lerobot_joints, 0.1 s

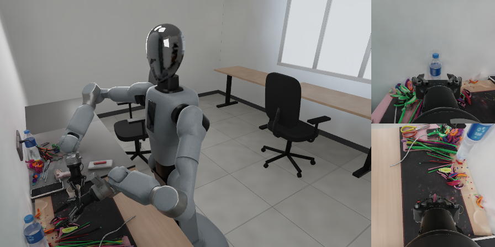R joints 15 38 -81 96 44 -34 -34, 445 -166 42, 7 35 -94, 97 -23 -1, 13. L joints 17 -50 59 -109 -74 -2 -65, 576 46 153, 92 -13 -37, -14 -99 -1, 90. Camera 549 940 927, -52 -74 -42, -82 57 0
{"right_j1.pos": 15.4, "right_j2.pos": 38.1, "right_j3.pos": -81.4, "right_j4.pos": 96.4, "right_j5.pos": 44.4, "right_j6.pos": -34.3, "right_j7.pos": -34.4, "right_grip.pos": 13, "left_j1.pos": 17.5, "left_j2.pos": -50.3, "left_j3.pos": 58.6, "left_j4.pos": -109.2, "left_j5.pos": -73.9, "left_j6.pos": -2.0, "left_j7.pos": -65.4, "left_grip.pos": 88}

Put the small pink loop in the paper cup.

{"right_j1.pos": 20.9, "right_j2.pos": 34.8, "right_j3.pos": -81.6, "right_j4.pos": 98.4, "right_j5.pos": 42.9, "right_j6.pos": -36.7, "right_j7.pos": -39.6, "right_grip.pos": 0, "left_j1.pos": 17.5, "left_j2.pos": -50.3, "left_j3.pos": 58.6, "left_j4.pos": -109.2, "left_j5.pos": -73.9, "left_j6.pos": -2.0, "left_j7.pos": -65.4, "left_grip.pos": 88}
